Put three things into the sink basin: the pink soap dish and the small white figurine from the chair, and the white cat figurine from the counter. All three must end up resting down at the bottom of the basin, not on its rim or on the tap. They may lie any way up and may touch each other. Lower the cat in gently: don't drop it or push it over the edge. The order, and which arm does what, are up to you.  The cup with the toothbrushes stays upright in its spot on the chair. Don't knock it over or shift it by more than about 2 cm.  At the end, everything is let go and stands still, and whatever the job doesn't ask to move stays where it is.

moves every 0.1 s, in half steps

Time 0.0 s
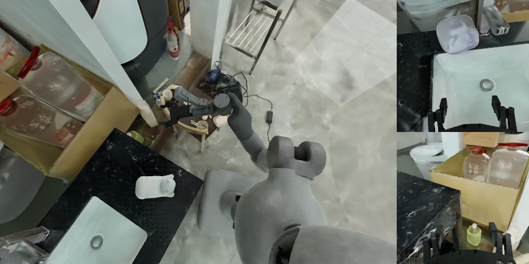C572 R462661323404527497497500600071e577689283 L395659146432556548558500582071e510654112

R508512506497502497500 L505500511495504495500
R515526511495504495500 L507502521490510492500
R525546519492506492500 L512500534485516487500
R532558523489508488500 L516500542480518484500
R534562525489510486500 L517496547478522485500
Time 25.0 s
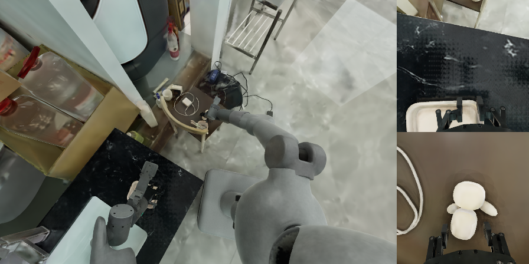C572 R516792376486595528589524462055e567674316 L457683249511593536596500471022e480592158

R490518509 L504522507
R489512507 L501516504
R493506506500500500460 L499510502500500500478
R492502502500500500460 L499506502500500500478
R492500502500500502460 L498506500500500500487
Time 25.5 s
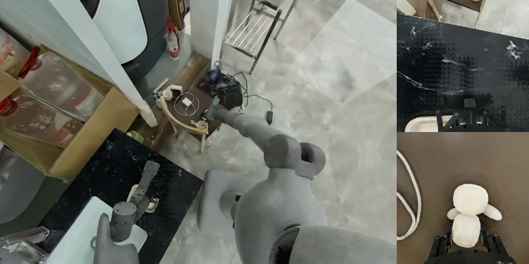C572 R515795377487595528589524462041e559674315 L458685250511593536596500471000e479594159

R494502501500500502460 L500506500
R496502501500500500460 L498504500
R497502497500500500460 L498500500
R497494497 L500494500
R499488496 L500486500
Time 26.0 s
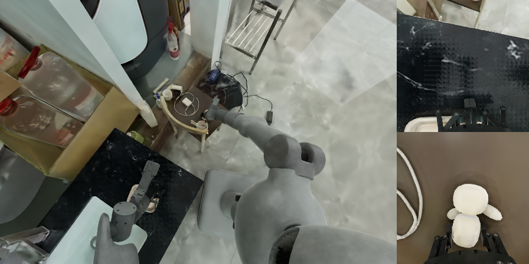C572 R514794377486595528589524462041e561674315 L458685250511593536596499471000e479594159

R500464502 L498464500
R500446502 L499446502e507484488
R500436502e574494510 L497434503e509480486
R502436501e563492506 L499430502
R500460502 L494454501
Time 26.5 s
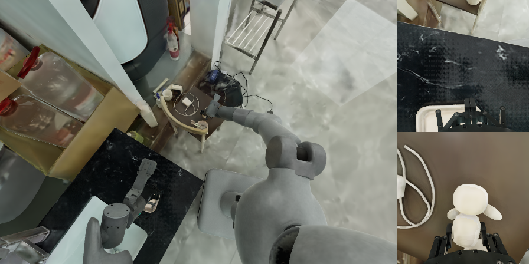C572 R515782377486595528589524462041e575673317 L458673250512593536596499471000e481590157

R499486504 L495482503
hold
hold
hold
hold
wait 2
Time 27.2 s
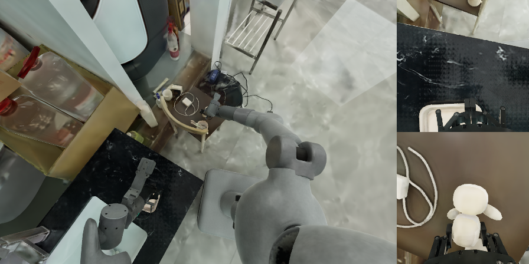C572 R514781377486595528589524462041e576672318 L458672250511593536596500471000e481589156

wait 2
L501500485
L500500473500502498500
L500504457499502496522
L500506447500502498522
L500504465500502498518
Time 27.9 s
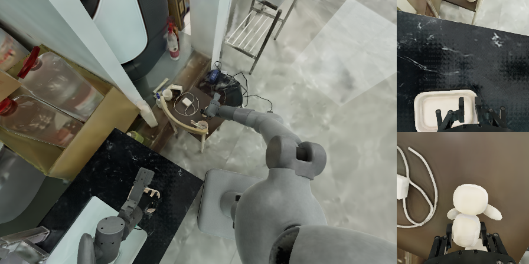C572 R514781377486595528589524462041e576672318 L458672242513592536595498470019e482589150

L501502469500500500505
L501504467
L500504463
L501502479
L502502483
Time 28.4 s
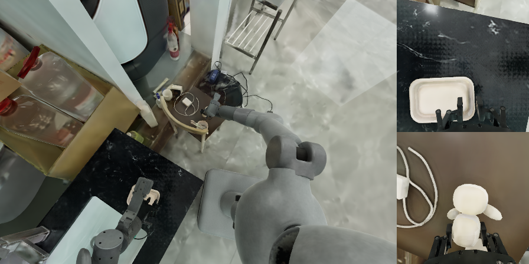C572 R514781377486595528589524462041e576672318 L457673235512592536596499471021e484589145

L504502483500500502500
L504502481e505508476
L502502483e503510479
L505502485
L505504485500498500500
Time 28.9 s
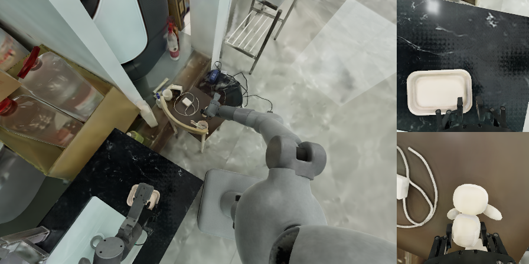C572 R514781377486595528589524462041e576672318 L457673231511592536596500471021e485589140

L503504485
L502502489
L501500496
hold
hold
L502514501
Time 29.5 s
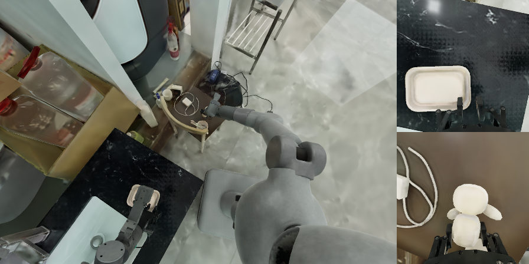C572 R514781377486595528589524462041e576672318 L457673230510592537596500472021e485590139

L503526503
L508542506498502500500
L508550508
L509544510
L508536508
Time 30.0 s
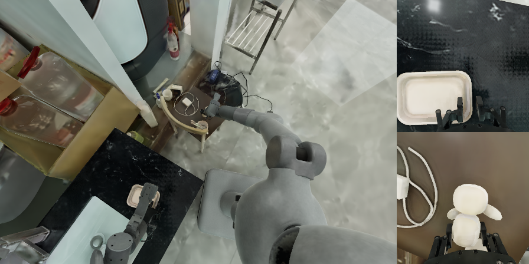C572 R514781377486595528589524462041e576672318 L458682232510593536596501472021e483593141

L504524507
L503518505
L503512503500502498479
L502508501501502498479
L500506500500500500487e497512495
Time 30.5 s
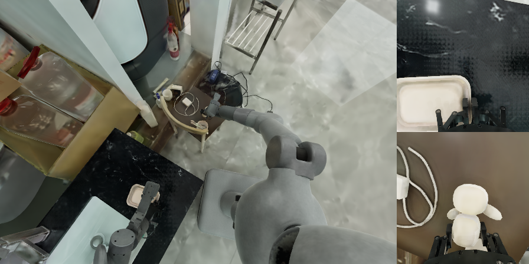C572 R514781377486595528589524462041e576672318 L459685233511593536596500471005e482595142

L500508498500500500495
L501506498500500500495
L503506497500500498495
L503500497
L503492497
